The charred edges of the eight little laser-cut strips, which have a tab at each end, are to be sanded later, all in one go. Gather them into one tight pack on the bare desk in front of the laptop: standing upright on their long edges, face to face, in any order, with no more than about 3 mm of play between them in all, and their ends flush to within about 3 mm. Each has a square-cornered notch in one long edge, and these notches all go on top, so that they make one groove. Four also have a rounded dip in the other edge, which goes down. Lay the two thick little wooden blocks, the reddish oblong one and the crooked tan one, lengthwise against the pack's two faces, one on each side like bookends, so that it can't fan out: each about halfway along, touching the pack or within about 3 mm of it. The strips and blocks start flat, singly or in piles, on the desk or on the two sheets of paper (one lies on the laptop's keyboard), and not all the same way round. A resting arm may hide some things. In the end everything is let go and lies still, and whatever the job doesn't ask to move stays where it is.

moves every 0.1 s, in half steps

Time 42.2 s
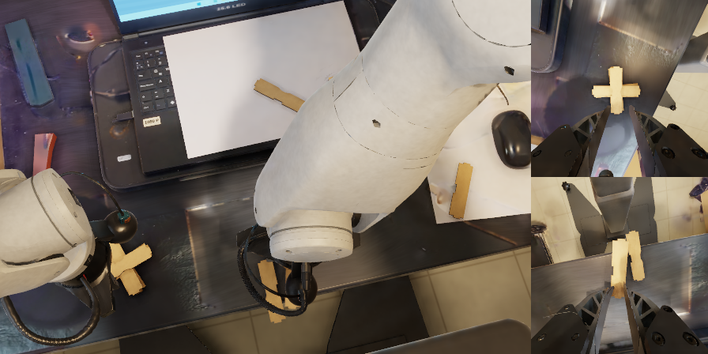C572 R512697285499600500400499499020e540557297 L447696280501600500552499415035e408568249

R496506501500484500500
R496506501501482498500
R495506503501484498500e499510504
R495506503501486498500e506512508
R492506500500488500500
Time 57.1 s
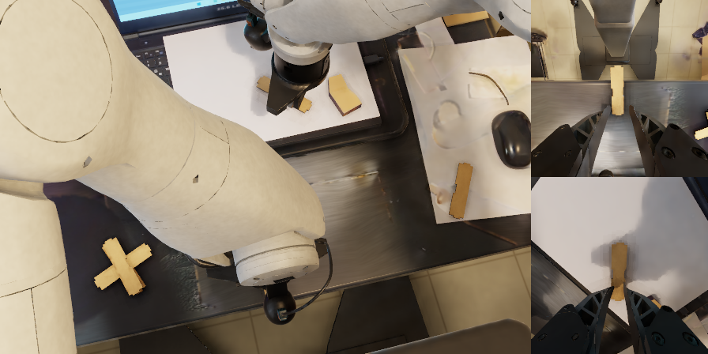C572 R514692343500600500551499586020e553568305 L503697279500600499402500479035e468561282

R495478503e485476489 L501478503
R499490504 L501490503
R497496501
R496496501
R497496501
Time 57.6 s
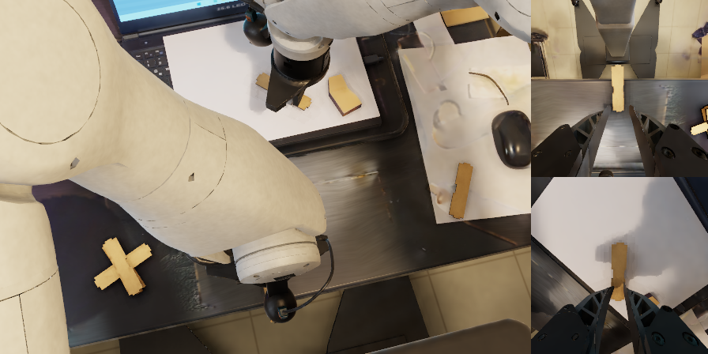C572 R514690343500600501551499586020e551566304 L503696280500600500402500479035e467559281

R497498501
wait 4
R499498502500488500500 L487496500
R499500502500476500500 L476494503500498500500
R499500502500474500500 L470494508
R500500500500474500500 L471494506
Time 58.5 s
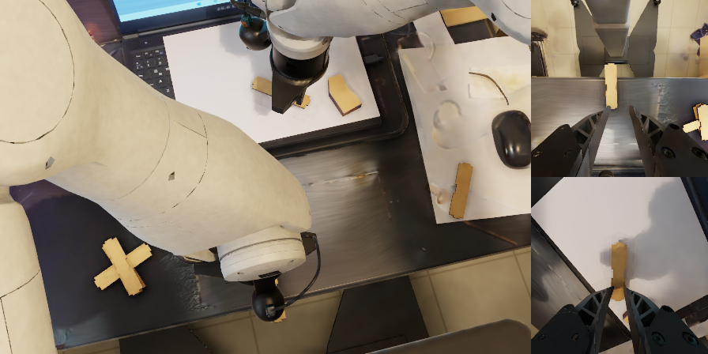C572 R513690343500600500537500593020e551565304 L499694280500600499402500478035e464557280

R502498501500474500500 L469492505502498501500
R502498501500474500500 L469492505
R502500501500480500500 L477494506
R501500498500478500500 L477496506500496500500
R502500501500474500500 L473498506
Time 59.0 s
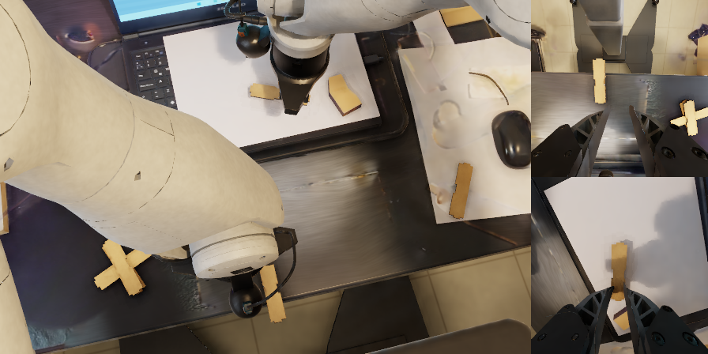C572 R513689343499600500517500599020e550565303 L493693281500600500403500477035e461555279

R503500499501472498500 L469498507
R502500501501472498500 L469498505500496500500
R500500500500472500500 L469496505
R501500503502472501500 L469496505
R502500501500482500500 L477498506502498501500
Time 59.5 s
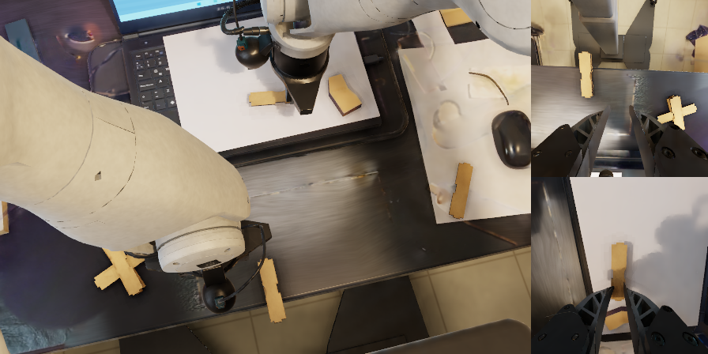C572 R513689343499600500489500599020e548564302 L485692282500600500403500474035e456552277

R502498486501490498500 L480500504502496501500
R501498477501492498500 L475500505
R499496470500492500500 L471500506500496500500
R496496472499492502500 L472500504
R495496469500492500500 L473500506500496500500
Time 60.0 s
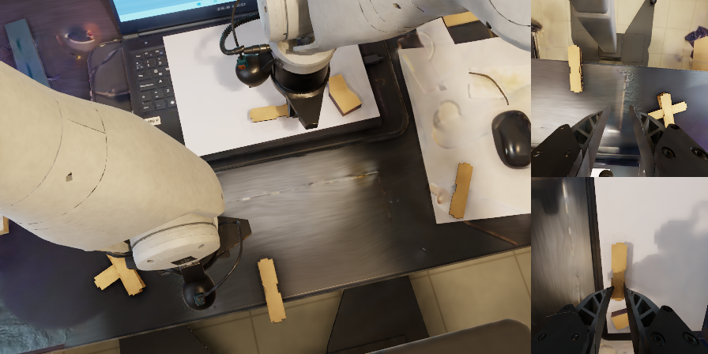C572 R513689338500600500483500598020e547561301 L480692283500600500404500472035e453552276

R498496474500492500500 L475500505
R496496472500490500500 L477500506
R496498472500488500500 L477500506502496501500
R495498467500486500500 L477500506
R497498470500488500500 L477500506
